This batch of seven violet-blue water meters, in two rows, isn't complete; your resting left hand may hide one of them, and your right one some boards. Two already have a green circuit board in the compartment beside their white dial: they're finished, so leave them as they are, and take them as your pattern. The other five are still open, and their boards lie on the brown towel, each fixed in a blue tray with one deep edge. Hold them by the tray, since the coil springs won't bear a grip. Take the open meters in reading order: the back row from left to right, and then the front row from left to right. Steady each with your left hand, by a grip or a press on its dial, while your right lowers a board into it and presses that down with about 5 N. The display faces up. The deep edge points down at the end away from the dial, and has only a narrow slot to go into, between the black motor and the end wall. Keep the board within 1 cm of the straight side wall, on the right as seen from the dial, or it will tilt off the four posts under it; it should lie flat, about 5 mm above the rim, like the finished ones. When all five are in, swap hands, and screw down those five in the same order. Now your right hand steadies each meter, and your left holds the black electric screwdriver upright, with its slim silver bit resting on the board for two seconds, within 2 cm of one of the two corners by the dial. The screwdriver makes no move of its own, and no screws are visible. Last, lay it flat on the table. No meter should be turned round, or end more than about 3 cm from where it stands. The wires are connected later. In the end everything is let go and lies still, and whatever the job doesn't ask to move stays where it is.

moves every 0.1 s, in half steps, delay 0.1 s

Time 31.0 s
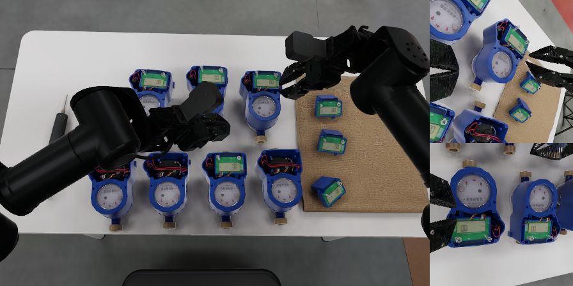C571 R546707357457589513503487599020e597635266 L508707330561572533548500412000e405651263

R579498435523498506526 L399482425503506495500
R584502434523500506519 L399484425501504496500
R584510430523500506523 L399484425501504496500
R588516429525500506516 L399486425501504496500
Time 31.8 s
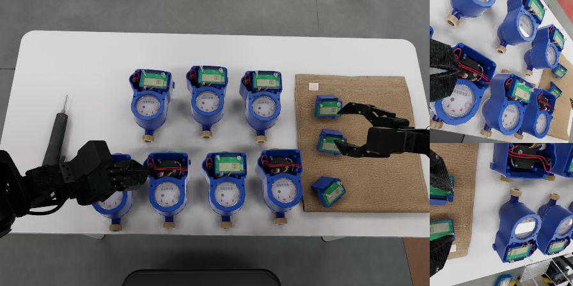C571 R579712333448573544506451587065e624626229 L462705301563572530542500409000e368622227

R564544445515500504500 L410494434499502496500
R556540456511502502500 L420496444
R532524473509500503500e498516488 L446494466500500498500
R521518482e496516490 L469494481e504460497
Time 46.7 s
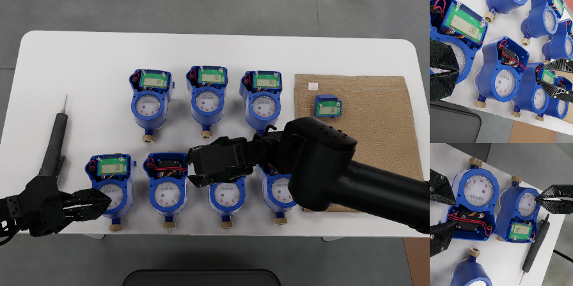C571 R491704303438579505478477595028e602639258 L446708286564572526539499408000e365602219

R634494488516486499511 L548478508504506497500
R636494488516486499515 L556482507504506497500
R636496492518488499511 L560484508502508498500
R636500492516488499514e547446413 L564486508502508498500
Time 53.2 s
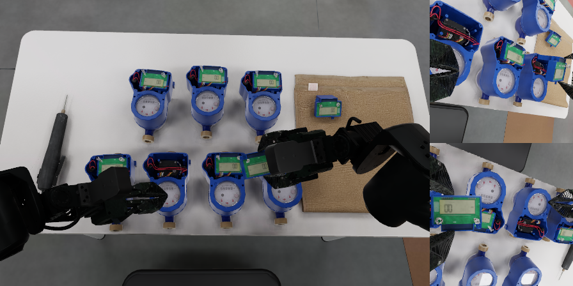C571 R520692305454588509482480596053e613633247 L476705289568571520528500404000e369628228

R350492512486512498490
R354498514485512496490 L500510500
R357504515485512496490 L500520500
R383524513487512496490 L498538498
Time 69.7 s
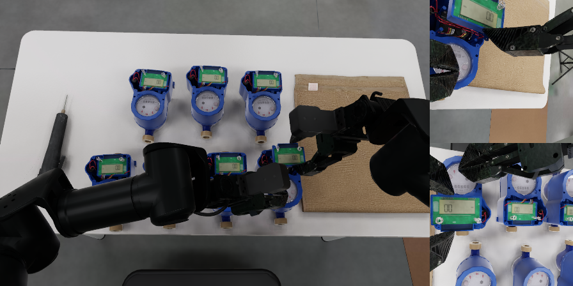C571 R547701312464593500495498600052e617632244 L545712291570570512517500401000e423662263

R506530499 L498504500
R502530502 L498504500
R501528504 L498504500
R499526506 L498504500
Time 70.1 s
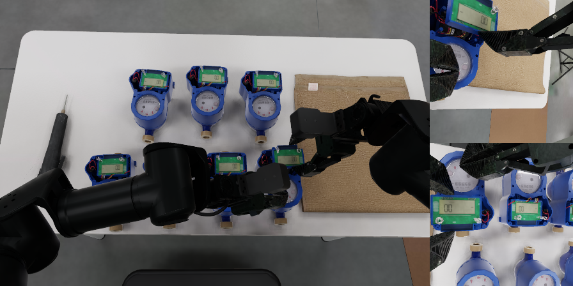C571 R547706313464593500495498600052e616634243 L545712291570570512517500401000e423662263

R499526504 L498504500
R500530500 L498504498
R502532500 L498504498
R504528499 L498504498
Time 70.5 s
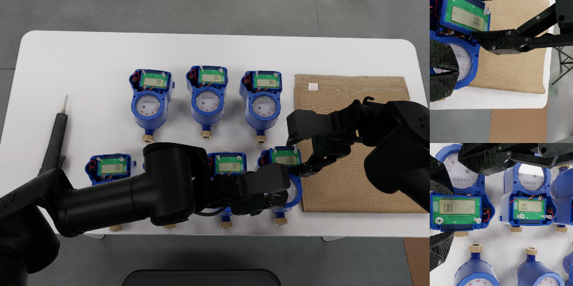C571 R547711313463593499495499600052e615636244 L545712292570570512517500401000e423662263

R504524499 L498504498
R504516499 L498504498
R502508498 L498504498
R502504498 L498504498
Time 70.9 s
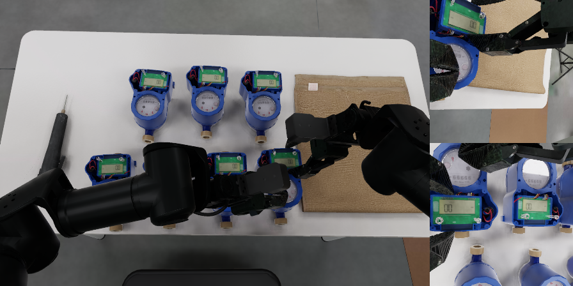C571 R547713313463593499495499600052e615637244 L545712291570570512517500401000e423662263

R502504500 L498504498
R502504500 L498504498
R502504500 L498504498
L498504498
L498504498
L498504498
L498504498
L498504498
L498504498
L498504498
R500500498500500502514 L498504498
R500500498500500502511 L498504498
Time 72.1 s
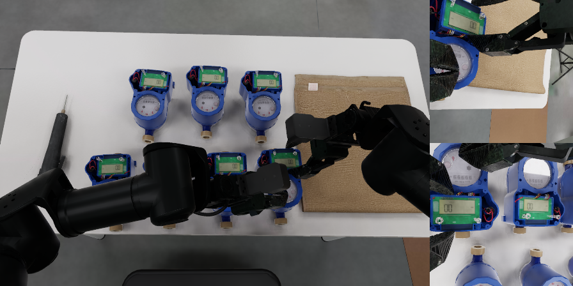C571 R547714313463593499495499600053e615637243 L545712291570570512517500401000e423662263

R500488498498500500505 L498504498
R496476499 L498504498
R483466495502500500483 L498504498
R474462490502500500484 L498504498
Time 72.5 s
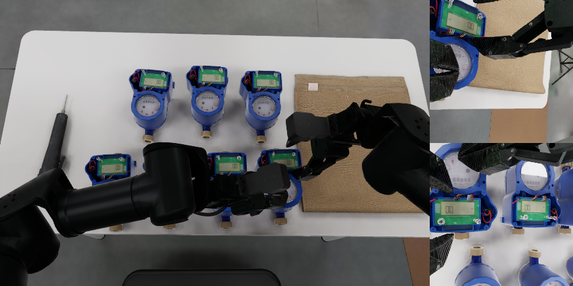C571 R546711312464593499496500600057e615636244 L545712291570570512517500401000e423662263

R476474490500500502469 L498504498
R481486493500500502477 L498504498
R485498494500500502468 L498504500
R487502496500498502478 L498504498
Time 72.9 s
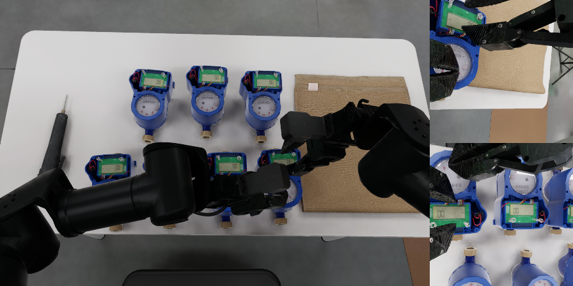C571 R543707311463593499496499600024e615636244 L545712291570570512517500401000e423662263

R495514497500498500476 L498504500
R499522496500500500486 L498504500
R503524495500500500494 L498504500
R503518495 L498504500
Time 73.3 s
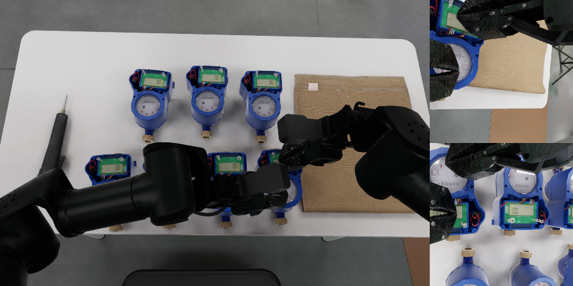C571 R542710311463593500496499600000e615637244 L545712291570570512517500401000e423662263

R504510497 L498504500
R502504498 L498504500
R504504497 L498504498
R504504497 L498504498
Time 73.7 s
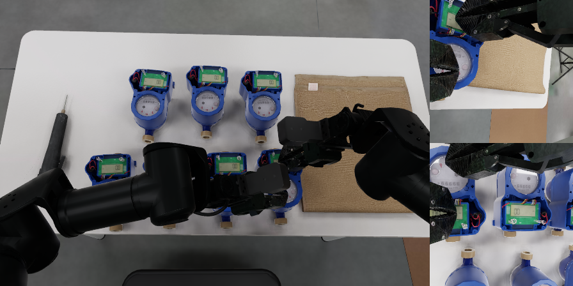C571 R543711310463593500495498600000e615637244 L545712291570570512517500401000e423662263

R502504498 L498504498
R502504498 L498504498
R502504498 L498504498
R502504498 L498504498
R502504498 L498504498
R502504498 L498504498
R502504498 L498504498
R502504498 L498504498
R502504498 L498504498
R502504498 L500492500
R502504498 L502478500
R502500498 L487464504502506502514
R499496496 L477450510504510501507
R499484496 L445438523511522504511
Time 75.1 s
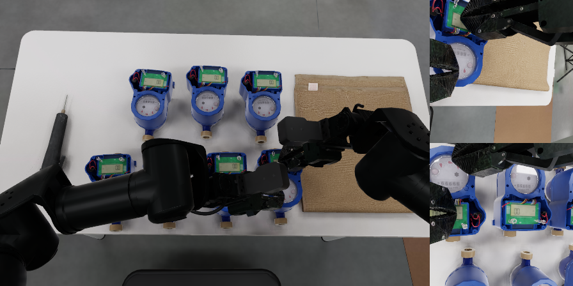C571 R543711310463593500496498600000e615637244 L541710291567573509514500401006e419657266

R500472498 L423430527515532506507
R495466507500502502500 L395442541520538511518
R494466511503506504500 L384456537520542513515
R484468515503508508500 L373474539520542513522
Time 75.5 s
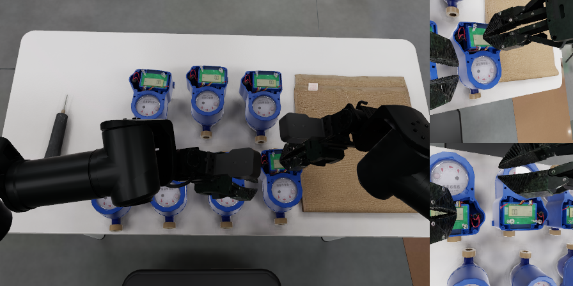C571 R543707310463593499497500600000e615636244 L523702296563578500491508401017e406643270

R475468520503512508500 L372484533518544513516
R466480528504514510500 L369492531517544516523
R454488532506514511500 L370492535517542516516
R450496539504518512500 L370492537516542514523e451470459
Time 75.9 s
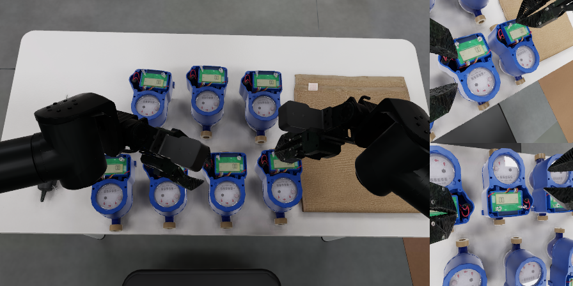C571 R537703316458590506508497600000e612639247 L491700303551586490456516412045e388627265

R440496544504522513500 L370492537516542514516e461480462
R435494551505524515500 L370496537516542514522
R433494551505524517500 L371498539517542516515
R433494551505524517500 L368508538517542516518
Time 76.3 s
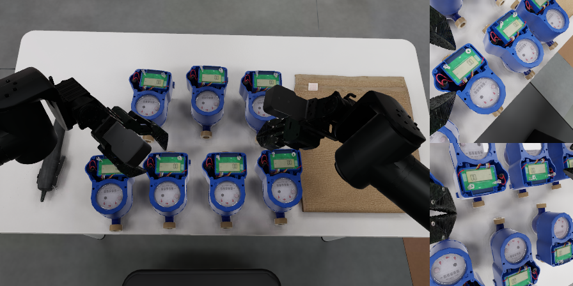C571 R527703324452586516523495597000e605645250 L467701308539591486433518428065e382622259

R433496549505524515500 L370514537517544516512
R431494552505524515500 L370526537517544516513
R431494552505524517500 L374532537517544516509
R435496549505524517500 L378542534515544516508e517518516
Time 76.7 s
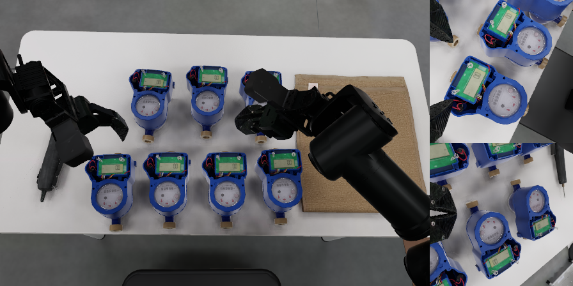C571 R514703335447580528541495591000e593655253 L439706315523596487412515455081e381621258

R439498546503524516500 L382548533515544516505e524522522
R444502542502522514500 L390556534514542512500
R451504536504518513500 L392558532514542512500
R464508526502514510500 L407552527512536512500
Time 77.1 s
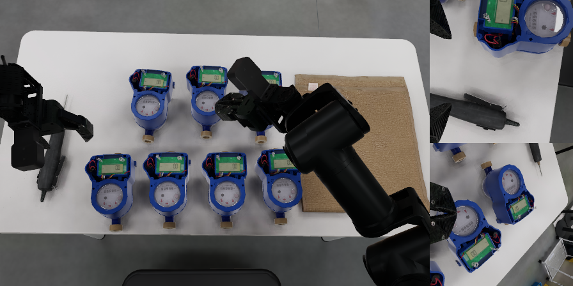C571 R502704345445574540557497582000e579663254 L410720322506600495401506490087e385624263

R471508523501512508500 L425542522510532511500
R481502517501508506500 L458526515507522505500
R485502508501504504500 L479514509504514501500
R493498507 L495504505502508500500
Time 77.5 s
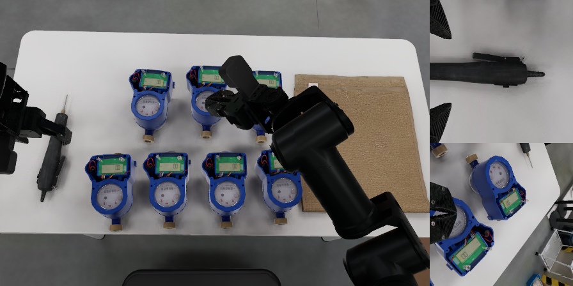C571 R498705348446572544562499579000e573666254 L397727326500600500400500506087e387625265

R496496503 L504498501
R498494502 L510496500
R498494502 L508494501
R498494502 L508494501
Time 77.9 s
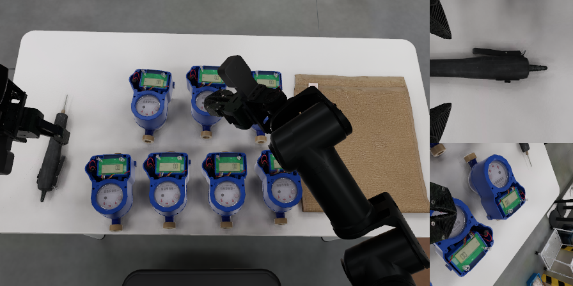C571 R498706348445572544562499579000e573666254 L397728326500600500400500506087e387625265

R498494502 L510496500
R498496502 L508496501
R498496502 L506496501
L504498501
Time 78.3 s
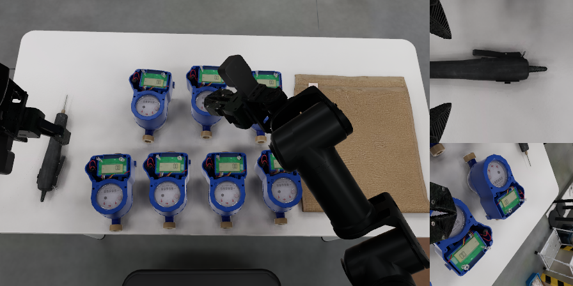C571 R498705349445571544562499579000e573666254 L398727326500600500400500507087e387625265

hold
hold
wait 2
L500510500
L500520500
